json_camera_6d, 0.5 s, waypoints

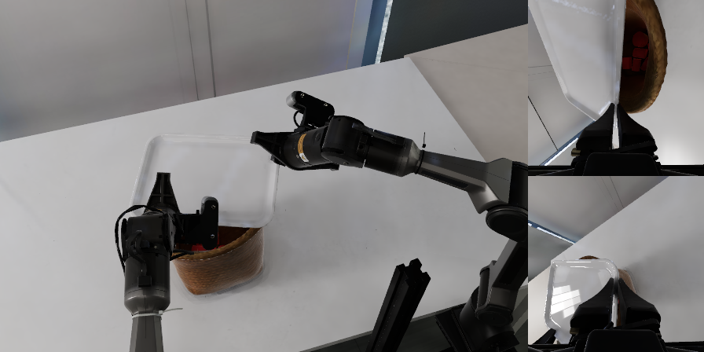R 29 -39 1055, -39 6 92, 89 28 36, 9. L -166 77 993, -5 -1 100, -5 100 1, 7. Camera 1111, 0 -61 -79
{"right": {"position": [0.029, -0.039, 1.055], "rotation": [0.239, -0.958, 0.161, 0.887, 0.283, 0.364], "gripper": 0.009}, "left": {"position": [-0.166, 0.077, 0.993], "rotation": [0.998, 0.045, 0.049, -0.046, 0.999, 0.010], "gripper": 0.007}}

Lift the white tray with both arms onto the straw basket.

{"right": {"position": [0.022, -0.031, 1.052], "rotation": [0.255, -0.951, 0.175, 0.883, 0.303, 0.360], "gripper": 0.000}, "left": {"position": [-0.171, 0.078, 0.984], "rotation": [0.996, 0.076, 0.053, -0.079, 0.995, 0.060], "gripper": 0.000}}
